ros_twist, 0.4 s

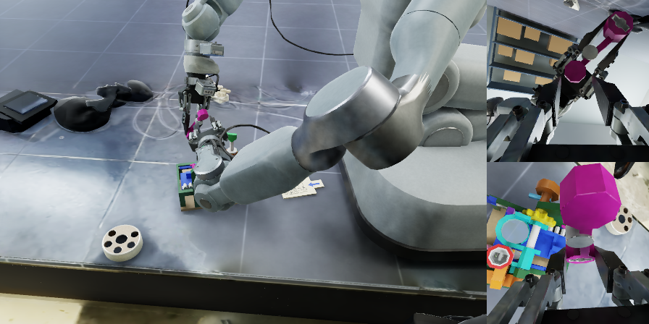R 499 -13 231, 13 51 -85, 80 45 39, 31. L 455 34 299, 16 -98 -15, 93 20 -31, 34. Camera 368 863 873, -1 -76 -65, -100 2 0

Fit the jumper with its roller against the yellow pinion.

right_twist: {linear: {x: 0.000, y: 0.000, z: 0.000}, angular: {x: 0.00, y: 0.00, z: 0.00}}
right_gripper: {position: 0.000}
left_twist: {linear: {x: -0.005, y: 0.029, z: 0.005}, angular: {x: -0.01, y: 0.00, z: 0.00}}
left_gripper: {position: 0.034}
